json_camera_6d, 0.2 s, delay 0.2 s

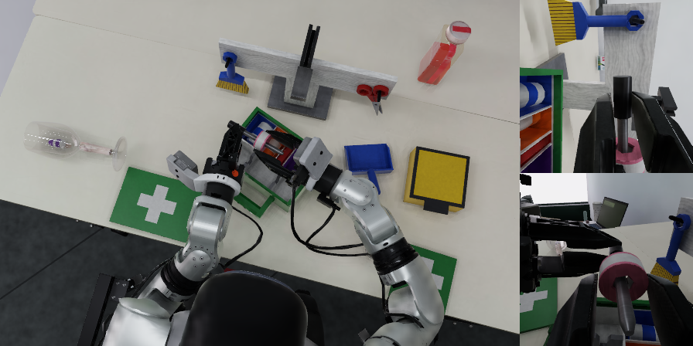R 10 -48 823, -85 -50 18, 53 -82 23, 31. L -40 -66 828, 22 -88 42, 4 -42 -91, 13. Camera 940, 0 -26 -97
{"right": {"position": [0.010, -0.048, 0.823], "rotation": [-0.031, -0.290, -0.956, 0.527, -0.818, 0.231], "gripper": 0.031}, "left": {"position": [-0.040, -0.066, 0.828], "rotation": [-0.975, -0.213, 0.057, 0.039, -0.421, -0.906], "gripper": 0.013}}

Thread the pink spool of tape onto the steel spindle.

{"right": {"position": [0.005, -0.049, 0.826], "rotation": [-0.032, -0.293, -0.955, 0.528, -0.817, 0.233], "gripper": 0.000}, "left": {"position": [-0.040, -0.067, 0.828], "rotation": [-0.975, -0.213, 0.056, 0.040, -0.421, -0.906], "gripper": 0.000}}
